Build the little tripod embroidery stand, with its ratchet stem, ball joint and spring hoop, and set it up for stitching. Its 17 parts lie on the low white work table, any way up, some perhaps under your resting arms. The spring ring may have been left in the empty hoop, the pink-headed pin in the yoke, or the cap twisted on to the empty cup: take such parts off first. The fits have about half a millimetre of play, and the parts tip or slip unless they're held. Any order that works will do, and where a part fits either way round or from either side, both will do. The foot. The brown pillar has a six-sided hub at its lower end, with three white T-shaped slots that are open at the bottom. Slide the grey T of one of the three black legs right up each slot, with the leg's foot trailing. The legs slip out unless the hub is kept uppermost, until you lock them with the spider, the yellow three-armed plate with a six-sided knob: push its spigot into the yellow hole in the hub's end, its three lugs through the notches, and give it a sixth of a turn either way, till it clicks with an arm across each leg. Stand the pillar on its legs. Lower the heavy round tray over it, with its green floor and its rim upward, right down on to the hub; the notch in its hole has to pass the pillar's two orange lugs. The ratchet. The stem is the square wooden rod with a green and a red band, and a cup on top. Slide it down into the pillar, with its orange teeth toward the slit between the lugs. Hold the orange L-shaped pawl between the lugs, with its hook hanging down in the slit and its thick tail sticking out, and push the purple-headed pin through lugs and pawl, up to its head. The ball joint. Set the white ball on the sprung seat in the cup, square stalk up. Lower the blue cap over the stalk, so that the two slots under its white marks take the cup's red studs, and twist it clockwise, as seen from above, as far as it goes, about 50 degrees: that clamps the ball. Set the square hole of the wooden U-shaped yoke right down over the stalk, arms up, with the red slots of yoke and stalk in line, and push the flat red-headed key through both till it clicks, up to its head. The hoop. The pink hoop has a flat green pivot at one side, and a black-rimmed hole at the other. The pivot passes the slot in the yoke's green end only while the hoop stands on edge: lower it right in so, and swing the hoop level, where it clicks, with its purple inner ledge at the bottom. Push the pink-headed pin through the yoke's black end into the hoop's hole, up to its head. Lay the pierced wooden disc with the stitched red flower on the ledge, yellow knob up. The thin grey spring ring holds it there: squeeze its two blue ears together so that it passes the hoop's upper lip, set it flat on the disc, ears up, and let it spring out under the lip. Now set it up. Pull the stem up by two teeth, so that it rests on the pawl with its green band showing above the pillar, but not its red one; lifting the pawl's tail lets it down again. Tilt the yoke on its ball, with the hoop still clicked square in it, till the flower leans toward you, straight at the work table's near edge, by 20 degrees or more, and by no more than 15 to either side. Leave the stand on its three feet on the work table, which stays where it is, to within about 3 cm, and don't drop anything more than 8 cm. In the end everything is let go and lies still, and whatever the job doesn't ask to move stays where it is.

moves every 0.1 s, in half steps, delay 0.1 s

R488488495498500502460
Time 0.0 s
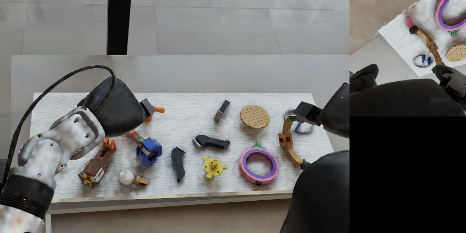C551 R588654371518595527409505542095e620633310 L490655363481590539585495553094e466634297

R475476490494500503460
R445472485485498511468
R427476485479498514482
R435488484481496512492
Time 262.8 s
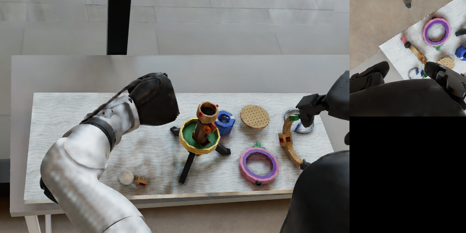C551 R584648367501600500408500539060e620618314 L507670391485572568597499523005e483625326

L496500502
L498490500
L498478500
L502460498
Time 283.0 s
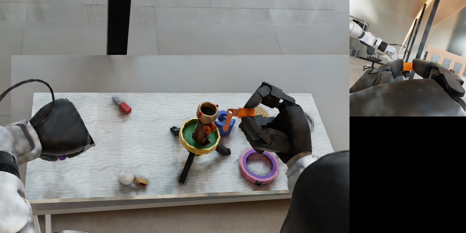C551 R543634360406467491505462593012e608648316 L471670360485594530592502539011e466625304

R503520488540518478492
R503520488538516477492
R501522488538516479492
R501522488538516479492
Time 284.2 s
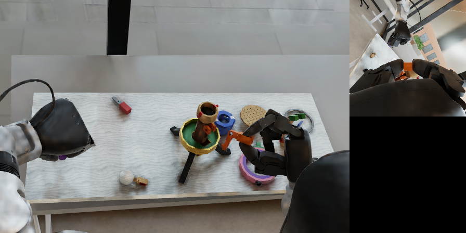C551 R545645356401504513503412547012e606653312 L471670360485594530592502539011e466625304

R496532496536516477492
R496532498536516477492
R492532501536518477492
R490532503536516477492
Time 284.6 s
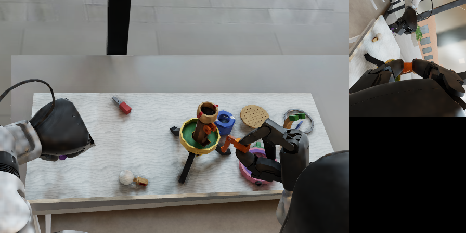C551 R544650356404512526496404527012e604654312 L471670360485594530592502539011e466625304

R490522503526510484492
R489514505515504489492e482512498
R489508507507502495492e482514496
R489506511506502497492
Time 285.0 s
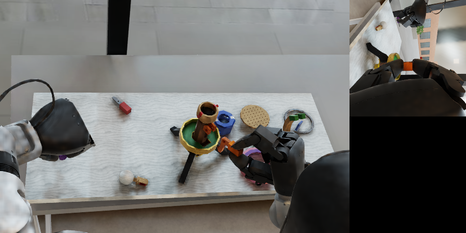C551 R543652357406515532490402516012e601656313 L471670360485594530592502539011e466625304

R489506511507502495492
R487508511504502496492
R489506509504502496492
R491504505
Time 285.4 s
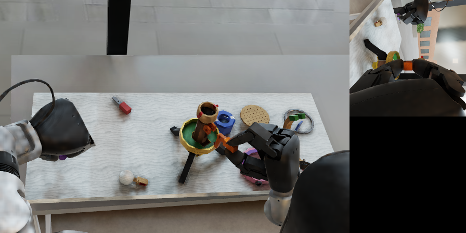C551 R541653360407515534489402514012e598657314 L471670360485594530592502539011e466625304

R496502502
R496502498
R494500497
R494500495
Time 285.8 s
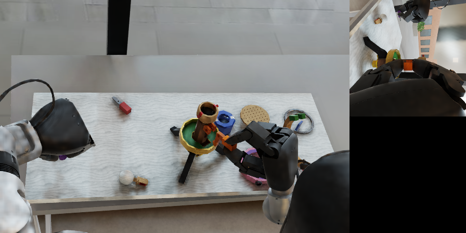C551 R541653360408516535488402514012e598657314 L471670360485594530592502539011e466625304

R494500495
R496500496
hold
hold
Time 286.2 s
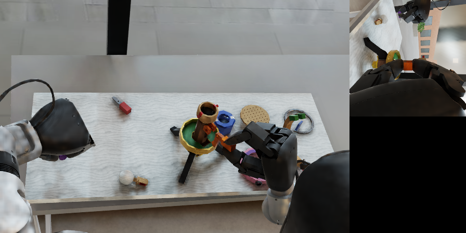C551 R541653360408516535488402513012e597657314 L471670360485594530592502539011e466625304

hold
hold
R495500506502500500492
R493500511504500500492
R495502510
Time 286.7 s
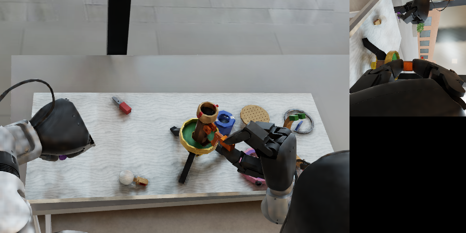C551 R540653361407515535488401511012e597657315 L471670360485594530592502539011e466625304

R500506504
R500504500
hold
hold
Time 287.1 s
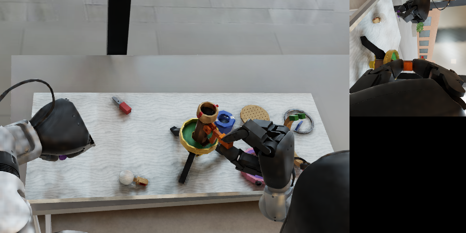C551 R540653361407515535488401511012e596657316 L471670360485594530592502539011e466625304

hold
R500502502
R500504502
R500504504
R498502504
R495500506
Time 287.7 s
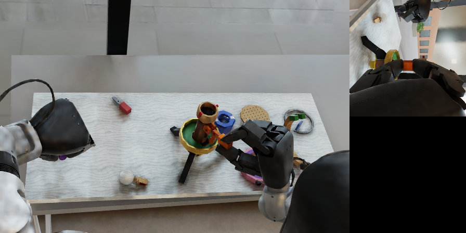C551 R539654362407515535488401511012e595657316 L471670360485594530592502539011e466625304

R495500506e488510495
R495500506e487510493
R499500508
R501500506
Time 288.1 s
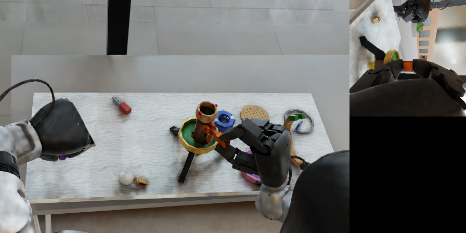C551 R538654362407515534488401511012e594658315 L471670360485594530592502539011e466625304

hold
hold
hold
R497498506502502496492
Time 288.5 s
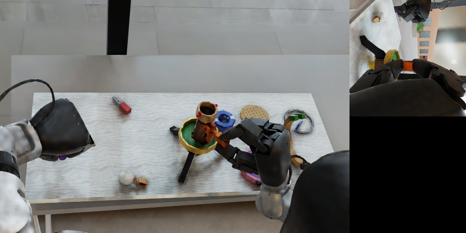C551 R538654362407515534488401511012e593658316 L471670360485594530592502539011e466625304

R495498508505502492492
R495498508505502494492
R497500506
R500502504
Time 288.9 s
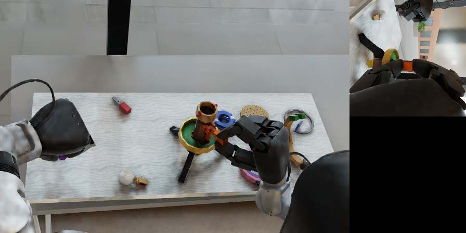C551 R538653363408517535485402509012e593658316 L471670360485594530592502539011e466625304

R500500502498500504492
R500500502495500506492
R500500502493500505492e491510491
R500500500495500506492e489510489
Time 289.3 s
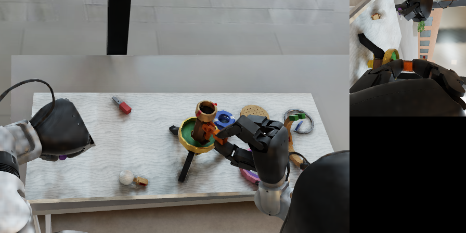C551 R537654364408516535487401511012e592658316 L471670360485594530592502539011e466625304

R502500502495502506492
R500500500496500504492
R500502500495500506492
R500502498498500504492
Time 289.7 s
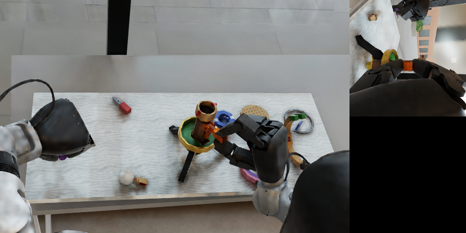C551 R537653364407515535489401513012e591659315 L471670360485594530592502539011e466625304

R500502498500500500492
R500502498502498496492
R500500498505498494492
R500500500505500494492
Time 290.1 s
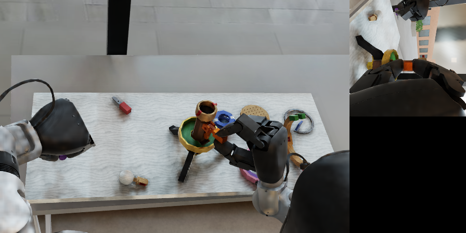C551 R537653364407515535489401512012e591659315 L471670360485594530592502539011e466625304

R498500500505500494492
R498500500502500498492
R498500502500500500492e491506493
Re491506493
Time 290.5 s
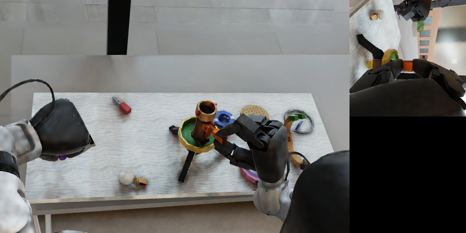C551 R537653364408516535487401511012e591659315 L471670360485594530592502539011e466625304

R502502504
hold
hold
hold
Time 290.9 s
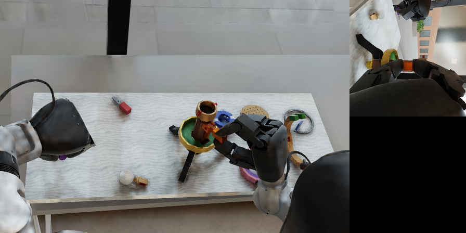C551 R537653364408516535488401511012e590659315 L471670360485594530592502539011e466625304

hold
hold
hold
L504482496498502504493
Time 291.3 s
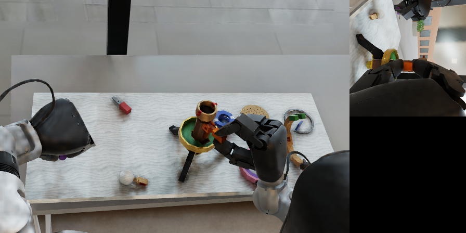C551 R537654364408516535488401511012e590659315 L471670360485594530592502539011e466624304

L509464495495502506493
L525440486489508511493
L538426481484512519493
L547426474480514524493
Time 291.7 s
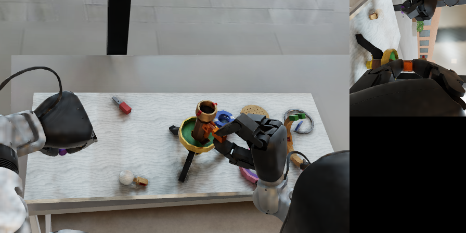C551 R537653364408515535488401511012e590660315 L472662359477594526593513535011e465620303

L553434469478516526493
L553444467476516526493
L551450465473516528493
L547458464471516528493
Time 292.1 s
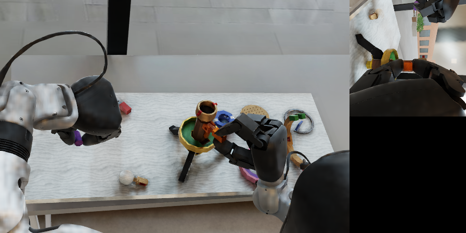C551 R537653364408515535488401511012e590660315 L481650355462591517591534524011e466613304

L549460464471516528493
L547464466472514526493
L545468468474514524493
L528484478481506514493
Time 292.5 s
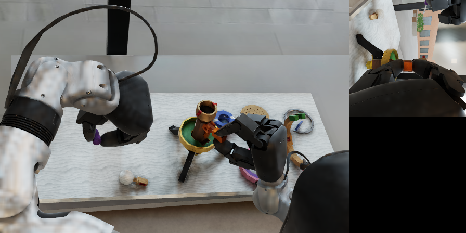C551 R537654364408516535488401511012e590660315 L489641350447584510585552509011e468609307

L513496487488502505493
L503504494494498499493
L504502498
L502500498
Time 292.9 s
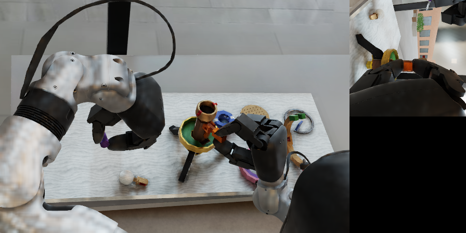C551 R537654364408516535488401511012e590660315 L490641349445583507583555506011e469608309

hold
L509490489499504506493
L516478477501506514493
L529480467502514524493
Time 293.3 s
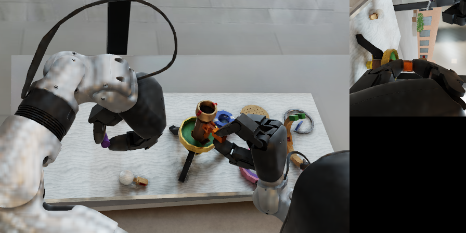C551 R537654364408516535488401511012e590660315 L491639347442581508582558504011e469607309

L536492459501518530493
L538504463503522534493
L535510469507522535493
L530514479511524533493
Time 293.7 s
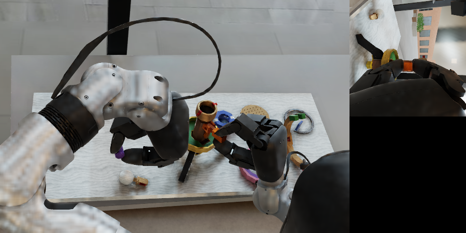C551 R537654364408516535488401511012e590660315 L498638340430569518570571495011e470605310

L525516488515524534493
L522516496517526532493
L520514500519526532493
L518514504521526530493
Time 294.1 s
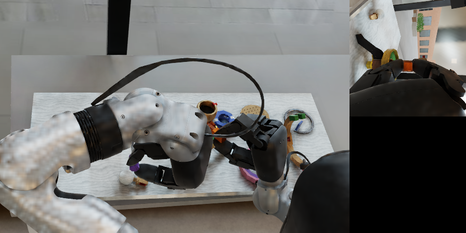C551 R537654364408516535488401511012e590660315 L503641338424554536555583491011e473605314

L520514506522528528493
L519512508522530526493
L517512510522530526493
L517512514522532524493
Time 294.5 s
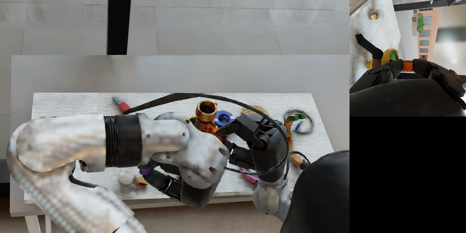C551 R537654364408516535488401511012e590660315 L507643339425537555539592492011e477607320

L517514516520532522493
L518514518520534522493
L518514518518536522493
L518516520518536522493
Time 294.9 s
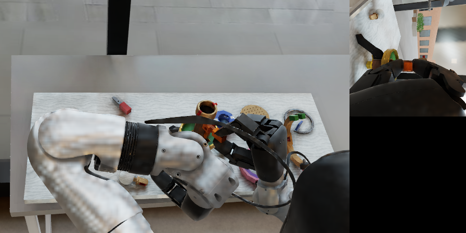C551 R537654364408516535488401511012e590660315 L511646341435522573527596495011e481609324

L516516522516538522493
L518518524514538521493
L518520526512540521493
L519522530510540521493
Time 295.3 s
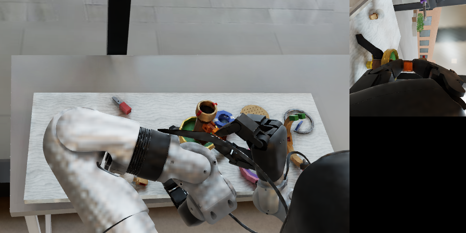C551 R537654364408516535488401511012e590660315 L514649344452510587514599497011e485612327

L517522534510540521493
L518522540508538519493
L516522542505532516493
L514518539505526514493
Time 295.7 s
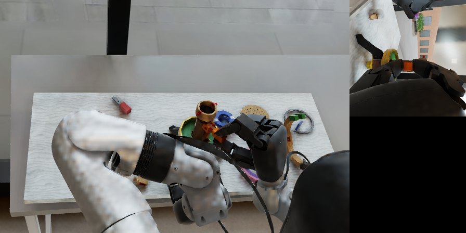C551 R537654364408516535488401511012e590660315 L517653350471503596504600498011e487614329

L509512529505518511493
L510506523503512508493
L510502519504508504493
L512502517502506504493
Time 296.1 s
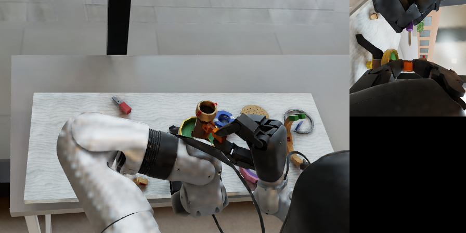C551 R537654364408516535488401511012e590660315 L519655354478502598499600497011e488616329

L512500517504504502493
L512498517504504502493
L512498519504504502493
L510496517506506503493
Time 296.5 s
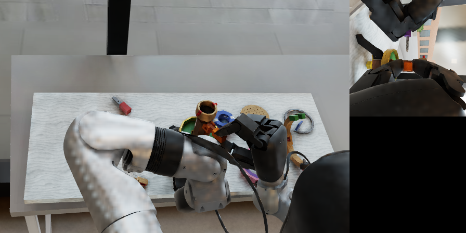C551 R537654364408516535488401511012e590660315 L521656356480503598498600497011e490616330

L507496513506504503493
L505494507
L504496504
L502496504
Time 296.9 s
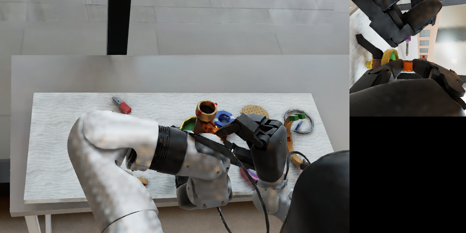C551 R537654364408516535488401511012e590660315 L522655357481502598497600498011e490616331

L502496504
L502498504
hold
hold
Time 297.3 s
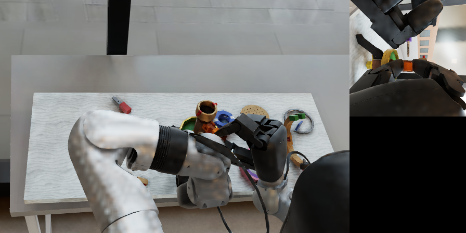C551 R537654364408516535488401511012e590660315 L522655358481500598497600499011e491616331

hold
hold
R500500502
hold
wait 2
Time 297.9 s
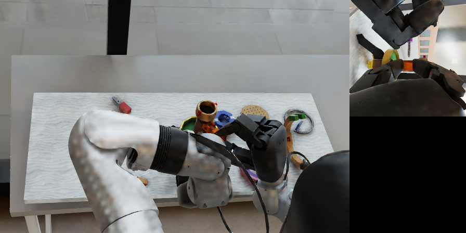C551 R537654364408516535488401512012e590660315 L522655358481500598497600499011e491616331

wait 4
L504498502
L507498507500498498493
L507498507
L504498504
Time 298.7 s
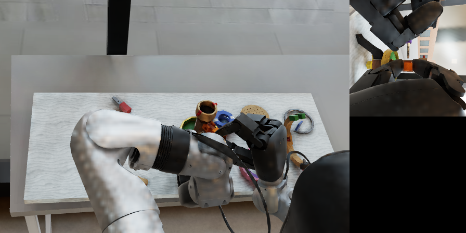C551 R537654365408516535488401511012e590659315 L523655359481500598497600499011e491616331

L502496502
L502496502
L502496502
hold
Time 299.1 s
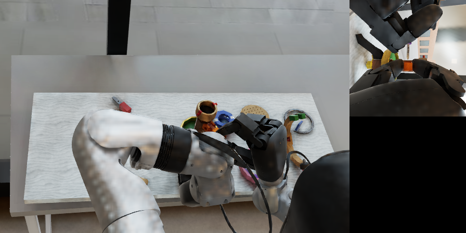C551 R537654365408516535488401511012e590659315 L523655359481501598497600499011e492616331

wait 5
L498498502502498498493
hold
hold
hold
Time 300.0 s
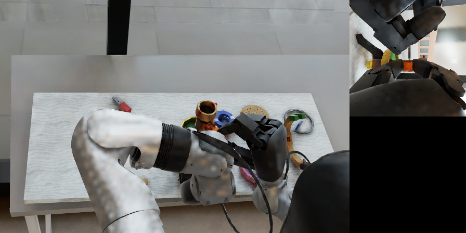C551 R537654365408516535488401511012e590659315 L523655359480500598498600500011e492616331

hold
L500502500
L500504498500502502493
L502504500
L504504502
L506504503
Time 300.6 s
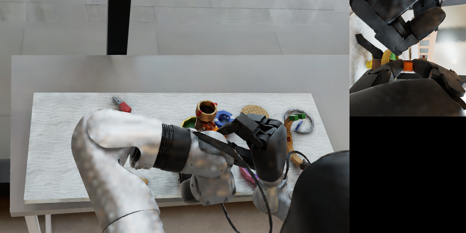C551 R537654365408516535488401511012e590659315 L523654359480499598498600501011e492616331

L506504503
L508502503
L508502505
L508502505
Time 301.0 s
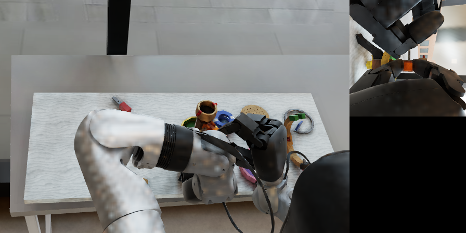C551 R537654365408516535488401511012e590659315 L524655360480499598498600500011e493616332

L504500502
hold
hold
hold
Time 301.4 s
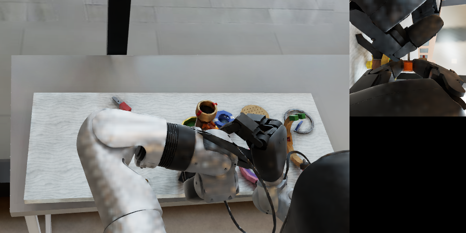C551 R537654365408516535488401511012e590659315 L525655360480499598498600500011e493617332

L504500500500500500493
L506502501502498496493
L506502503502500496493
L504502504500504498493
L505500507498506502493
L506498505496504504493
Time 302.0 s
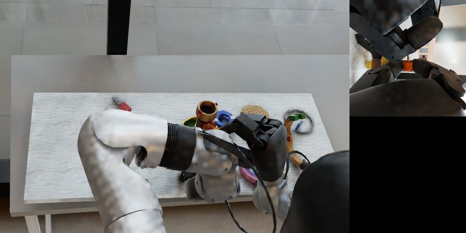C551 R537653365408515535488401511012e590659315 L525655361482499598499600501011e494617332

L506498503498500502493
L506500503500496500493
L506500501
hold
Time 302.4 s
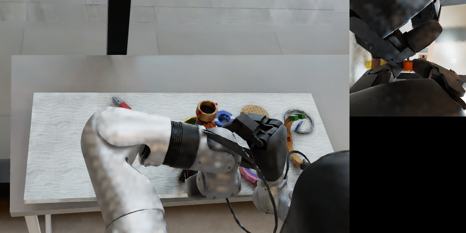C551 R537653365408515535488401511012e590659315 L526655362481499598497600500011e494616332

hold
hold
hold
R500500500500500500524
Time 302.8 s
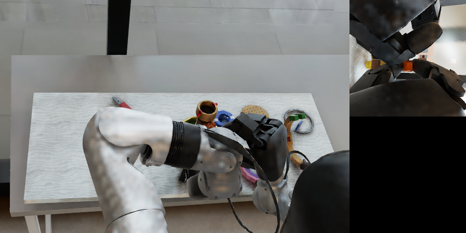C551 R537653365408515535488401511012e590659315 L526655362481499598497600500011e495616332

R500500500500500500524
R512498497500500500518
R525494492502500502513
R533492487502500502510
